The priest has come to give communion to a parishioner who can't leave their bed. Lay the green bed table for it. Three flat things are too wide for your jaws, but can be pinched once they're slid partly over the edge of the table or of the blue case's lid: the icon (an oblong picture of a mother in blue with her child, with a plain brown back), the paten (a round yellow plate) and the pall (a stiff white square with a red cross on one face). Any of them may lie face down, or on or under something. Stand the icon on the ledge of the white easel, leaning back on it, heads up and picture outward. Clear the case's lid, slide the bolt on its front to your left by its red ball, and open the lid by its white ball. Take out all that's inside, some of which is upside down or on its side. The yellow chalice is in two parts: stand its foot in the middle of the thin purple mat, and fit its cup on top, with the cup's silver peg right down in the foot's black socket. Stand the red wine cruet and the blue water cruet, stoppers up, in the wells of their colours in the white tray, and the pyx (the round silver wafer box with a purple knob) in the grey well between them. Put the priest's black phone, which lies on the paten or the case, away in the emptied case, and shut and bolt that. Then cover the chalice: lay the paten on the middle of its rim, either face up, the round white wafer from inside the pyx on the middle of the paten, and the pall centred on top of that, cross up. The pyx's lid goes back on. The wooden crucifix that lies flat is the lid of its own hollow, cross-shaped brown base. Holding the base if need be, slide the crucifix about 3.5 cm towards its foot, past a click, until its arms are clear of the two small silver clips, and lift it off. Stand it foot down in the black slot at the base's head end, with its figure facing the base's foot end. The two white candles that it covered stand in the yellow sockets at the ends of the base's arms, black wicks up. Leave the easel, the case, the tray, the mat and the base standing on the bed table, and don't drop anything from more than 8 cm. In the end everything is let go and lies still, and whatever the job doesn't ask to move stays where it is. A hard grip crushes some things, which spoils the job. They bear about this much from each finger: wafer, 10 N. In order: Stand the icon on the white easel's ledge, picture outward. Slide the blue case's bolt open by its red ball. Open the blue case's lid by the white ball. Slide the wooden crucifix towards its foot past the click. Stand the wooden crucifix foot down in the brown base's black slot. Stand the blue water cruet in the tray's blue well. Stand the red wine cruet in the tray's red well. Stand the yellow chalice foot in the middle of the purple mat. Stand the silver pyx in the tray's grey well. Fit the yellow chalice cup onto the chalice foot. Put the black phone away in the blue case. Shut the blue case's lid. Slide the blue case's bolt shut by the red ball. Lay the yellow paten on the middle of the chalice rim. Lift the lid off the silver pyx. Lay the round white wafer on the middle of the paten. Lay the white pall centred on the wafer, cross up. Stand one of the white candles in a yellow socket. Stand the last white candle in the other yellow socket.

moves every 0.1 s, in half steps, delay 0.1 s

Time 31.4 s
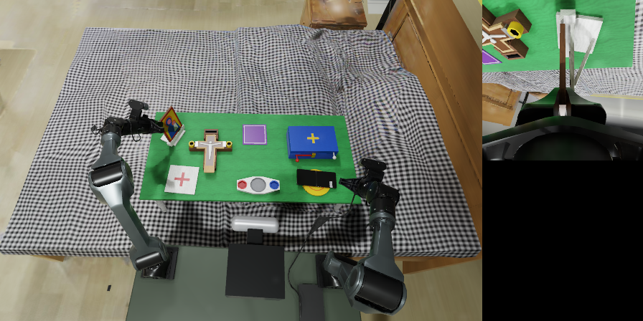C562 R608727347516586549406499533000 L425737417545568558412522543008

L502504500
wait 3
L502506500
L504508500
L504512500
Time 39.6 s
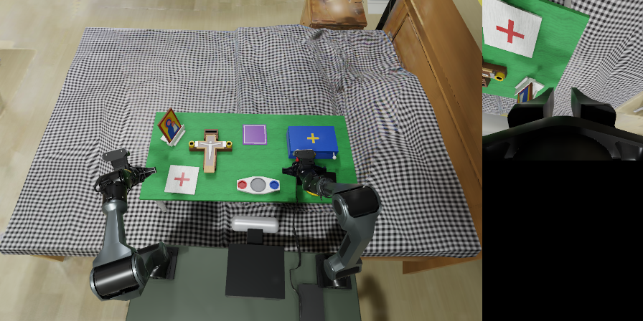C562 R566758385500571570400499500034 L416724354489585551404505471021

L479514514499500512500
L480514518499502512500
L480512520499504510500
L480512520499504510500
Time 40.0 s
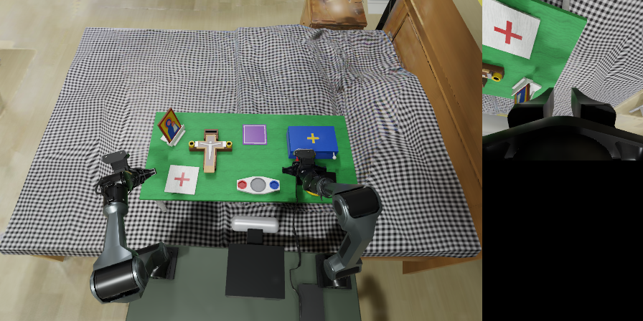C562 R566757385500571570400499501034 L415725353487585550405504469021

L480512520499504510500
L482512520499504510500
L488508517501502508500
L493502511
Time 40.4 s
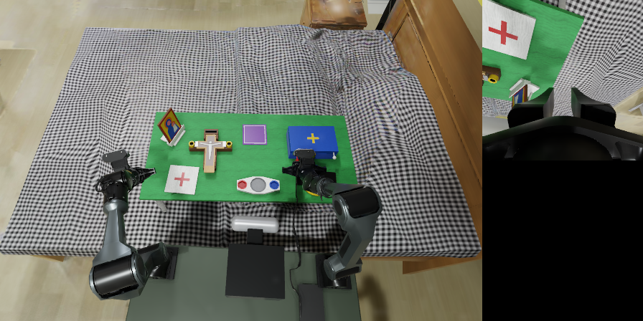C562 R566757385500571571400499501034 L414726355485586550405501470021

L499500506
hold
hold
hold
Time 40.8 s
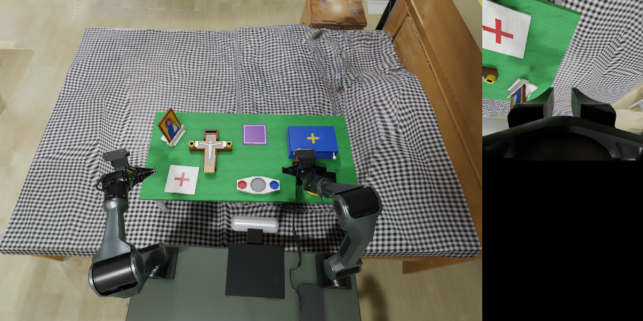C562 R566757385500571571400499501034 L413726356484585550404499471021

hold
hold
R499510508
R500520518
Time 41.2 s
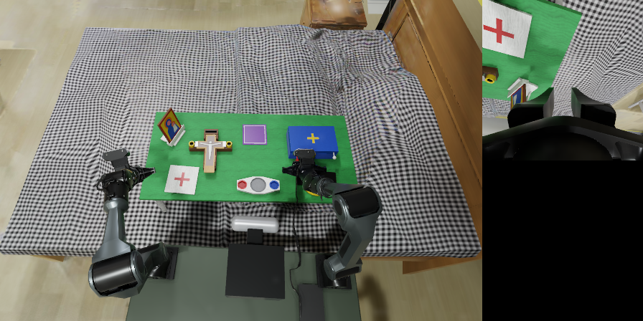C562 R566757385500571571400499501034 L413726356484585550405500470021

R498520518
R500522518
R500520516
R500518518
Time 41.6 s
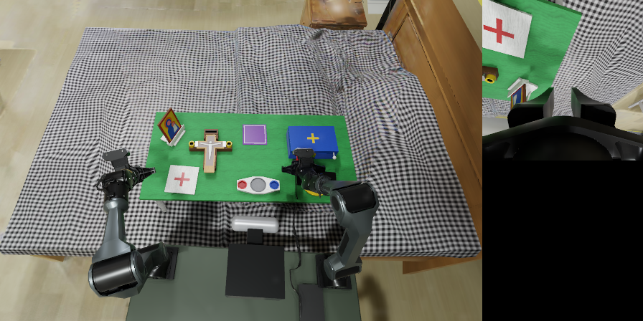C562 R566760388500571571400499501034 L413726356484585550405500470021

R499514514
R499512512
R499512514
R499514514
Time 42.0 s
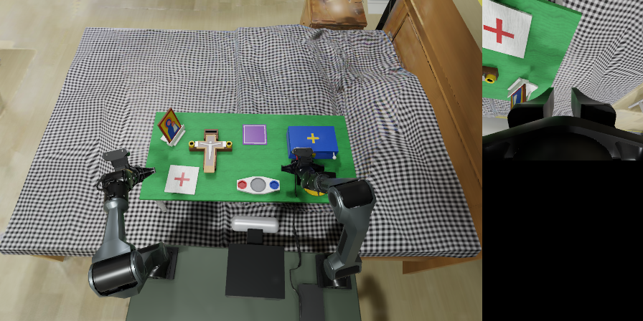C562 R566762389500571570400499501034 L413726356484585550405500470021

R502514516
R501510512
R501506508
R500502504
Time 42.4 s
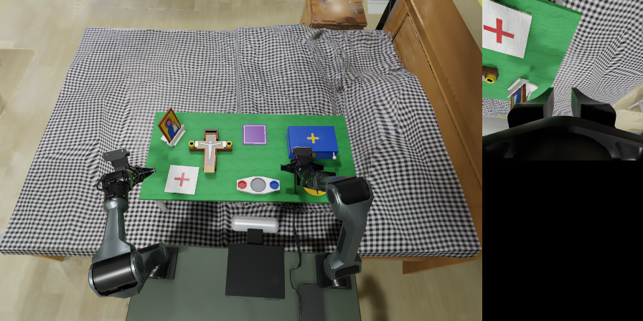C562 R566764391500571570400499501034 L413726356484585550405500470021

hold
hold
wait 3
R500500502498500500495
R500500500498500500495
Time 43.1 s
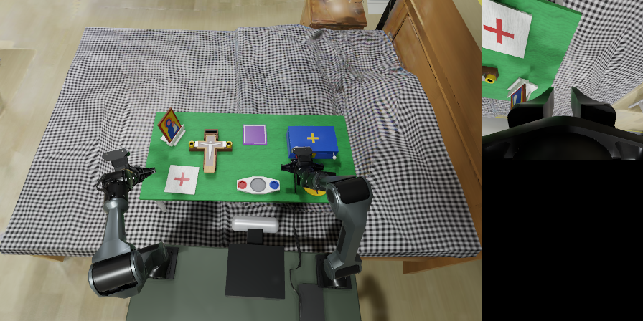C562 R566764392500571570400499501033 L413726356484585550405500470021

R500502500498500498492
R500504496498500498492
R498504496498500500492
R496504496498500500492
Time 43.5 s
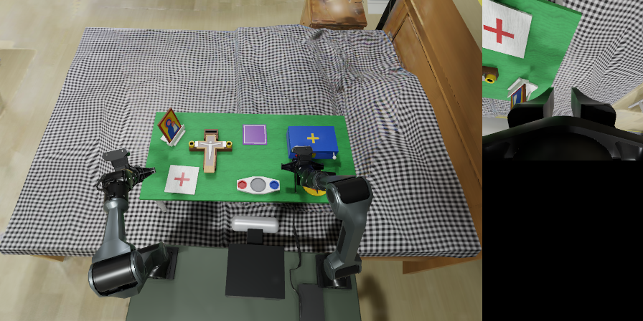C562 R566764392500571571400499501022 L413726356484585550405500470021

R496502496498498500492
R498502496498500500492
R502502496498500500494
R502502496498500500495
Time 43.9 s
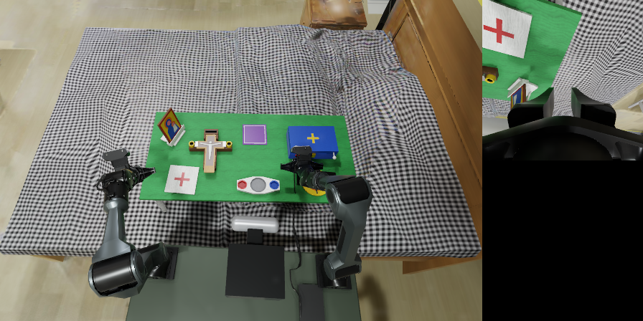C562 R566764392500571571400499501015 L413726356484585550405500470021

R502502498498500500495
R502502498498500500506
hold
R502502498
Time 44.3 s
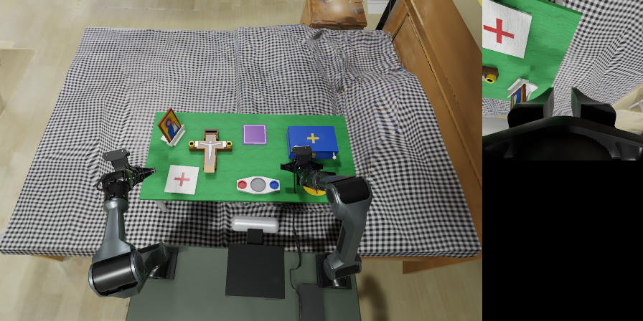C562 R566764392500571571400499501015 L413726356484585550405500470021

hold
R496502496
R490502497
R482502498
R476502496
R472502497
